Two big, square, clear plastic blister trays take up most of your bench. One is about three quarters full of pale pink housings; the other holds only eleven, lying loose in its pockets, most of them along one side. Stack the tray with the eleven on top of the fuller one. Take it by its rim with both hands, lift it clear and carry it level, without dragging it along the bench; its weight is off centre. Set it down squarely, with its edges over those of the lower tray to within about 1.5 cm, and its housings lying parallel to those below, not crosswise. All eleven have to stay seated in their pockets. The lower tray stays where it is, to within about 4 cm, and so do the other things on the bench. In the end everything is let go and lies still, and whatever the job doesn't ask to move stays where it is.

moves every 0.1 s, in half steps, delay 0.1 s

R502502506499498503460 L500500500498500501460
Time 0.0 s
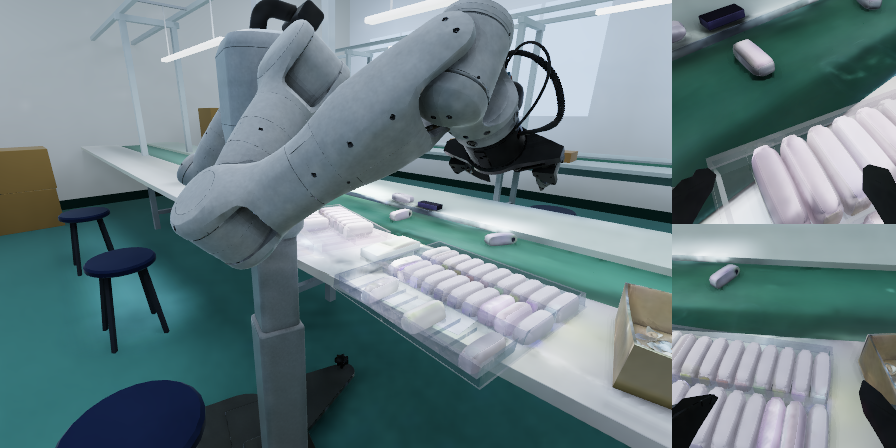C518 R570525384558557558571499430082e466529354 L484559567580560504504502400083e405541494

R503502512501494504460 L498502501496500501460
R507508543498482516465 L494506502485498503465e466474525
R512516569499474527484e554432430 L491508504476498504483e456464539
R508524598496466534494e581416424 L479518505472498512494
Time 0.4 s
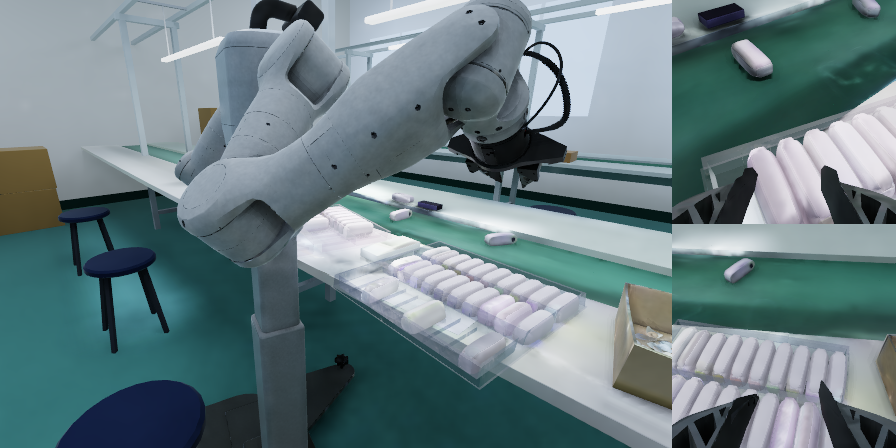C518 R571525390549560563577505436036e472525349 L484559568580560501505494400037e402539497

R502538607493464541500 L480518506469496511500
R493538618494464538500 L484516508471496510500
R489538616495470535500 L484516508473496511500e466456549
R475544613492476532500 L486516507476496511500e462450547
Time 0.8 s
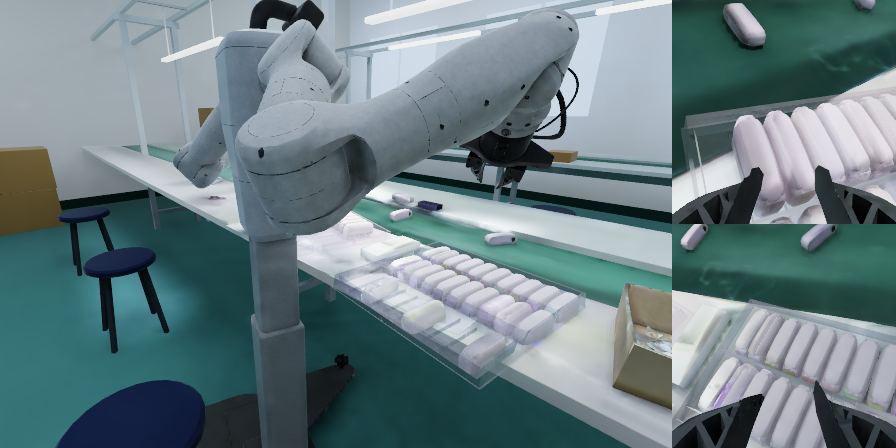C518 R571531413515570570586525456033e493509338 L481562569576564489509473404033e398534506

R465554606488480529500 L479526505478496517500
R454556603486484526500 L483524507482496517500
R450554601487488523500 L484520506486496514500
R442552600486494519500 L486520507490494514500e479462526
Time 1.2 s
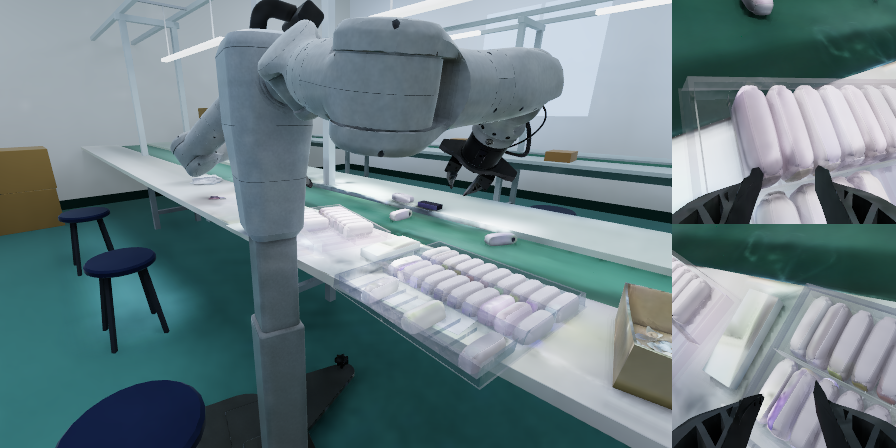C518 R564540436492575566584540464033e513490338 L477566570570569482516460410033e393527513

R438554595483498514500 L487522506494494516500e477458523
R429558588481502511500 L482526502496496519500
R424560585480506509500 L485522503498494518500
R417562580480510506500 L488522503503494519500
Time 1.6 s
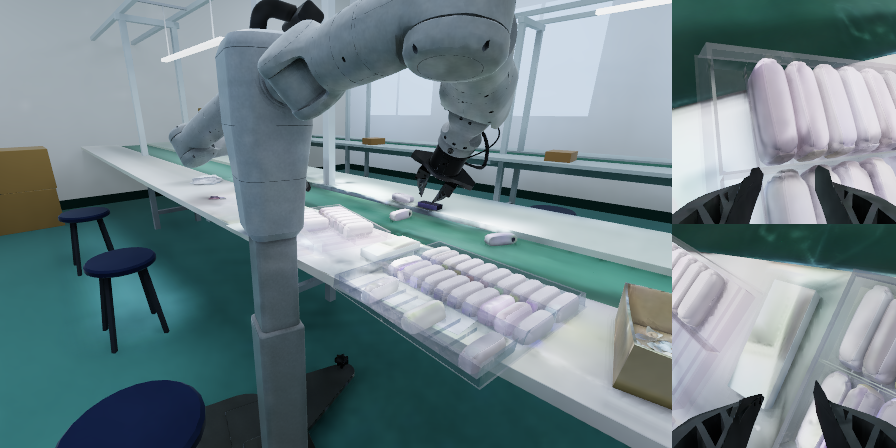C518 R553550457486581558579544457033e533472350 L475570572563576482525459413033e390521517

R415560579479512502500 L491522504508496519500e490482507
R409560573474518498500 L491522504511496519500e475450517
R408560571474522493500 L487524502512496521500
R400560567473524492500 L483526497515498526500
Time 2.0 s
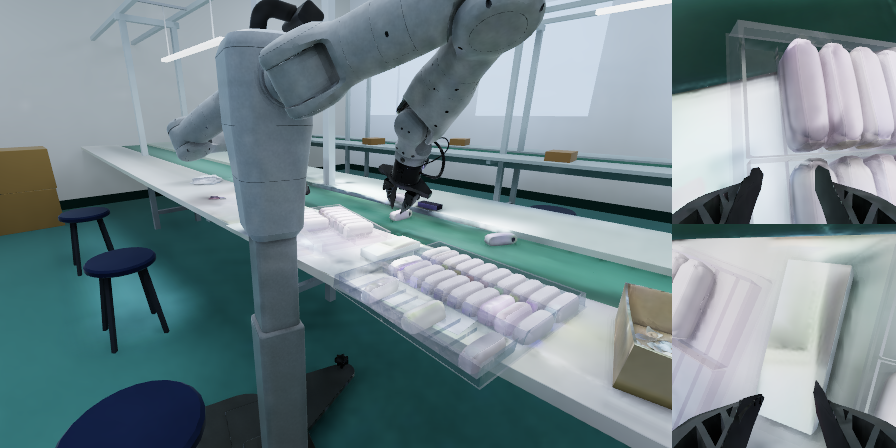C518 R538562474495589545571535439033e549464377 L473574574553584491535468412033e388515519

R400562563472530490500 L486526497518496527500e480428528
R401558557471532488500 L487526495520498525500
R406556551469532487500e476556711 L487526495520500525500
R426544540478526488500e461552661 L492518496515500519500e497464521
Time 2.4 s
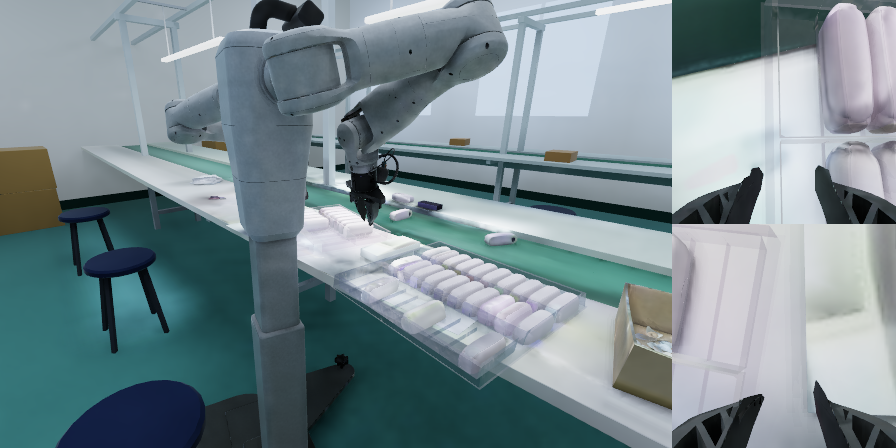C518 R520575485513596523555513417033e556469417 L471579575538592506542488410033e384504524

R445534530483522490500 L494514494513502515500
R468522517489514495500 L495508496508500509500
R481510511496506498500 L500504493502500503500
R497504502 Le501478512
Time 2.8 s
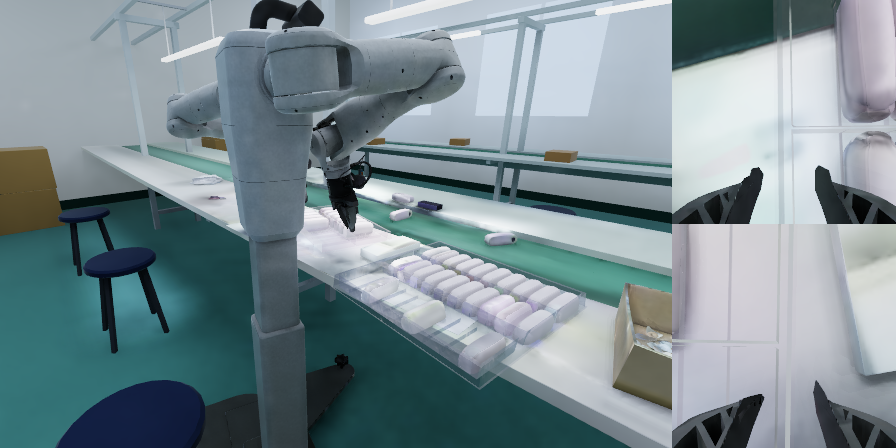C518 R510581490521597510543500410033e549477439 L470581575530595513543499410033e384500526

Re502512499 Le501478512
Re504510495
hold
hold
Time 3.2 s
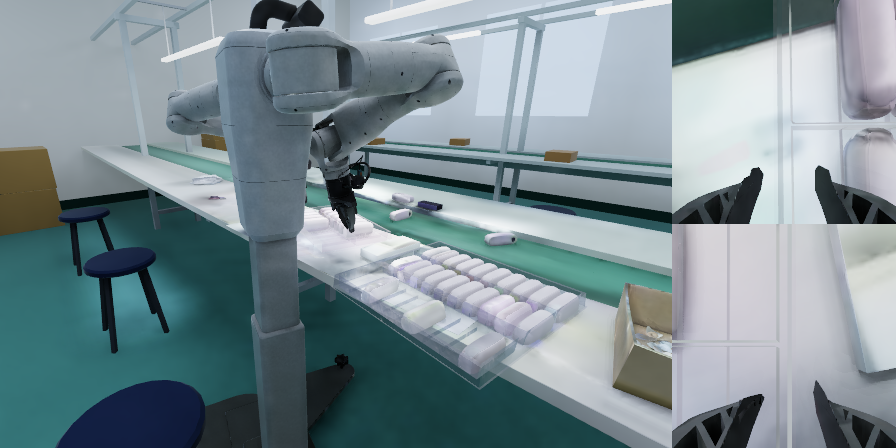C518 R510581490522597510543500410033e549478440 L470581575529595513543500410033e384498528

hold
hold
hold
hold
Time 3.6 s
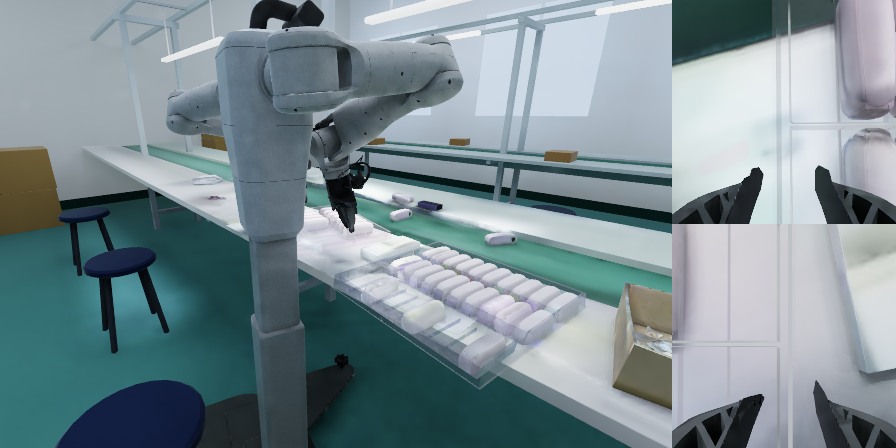C518 R510581490521597510543500410033e549478440 L470581574529595513543499410033e384498528

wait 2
R501506502 L506506501
R504512502500498500500 L508512502
R504534502 L508532502
R503550501 L508550502503500501500e513492527
